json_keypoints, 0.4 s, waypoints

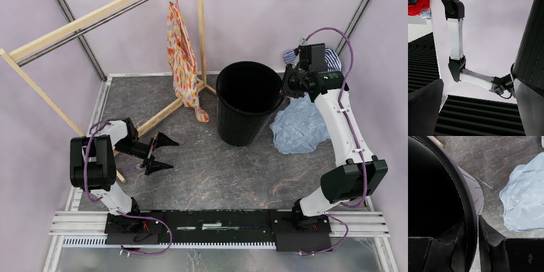R 389 -234 288, 69 15 -71, -7 -96 -27, 11. L 199 151 174, -17 -92 -36, 98 -17 -4, 84. Camera -178 7 963, 50 4 -87, 0 -100 -4
{"right": {"points": [305.8, -252.2, 372.6, 389.7, -219.1, 291.9, 387.6, -249.4, 283.4]}, "left": {"points": [220.1, 261.3, 216.9, 250.4, 142.4, 171.9, 148.1, 160.3, 175.6]}}

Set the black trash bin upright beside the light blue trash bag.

{"right": {"points": [332.3, -259.6, 382.9, 419.5, -227.8, 306.1, 418.5, -246.7, 299.8]}, "left": {"points": [220.0, 261.3, 216.9, 250.4, 142.3, 171.8, 147.8, 160.2, 175.6]}}
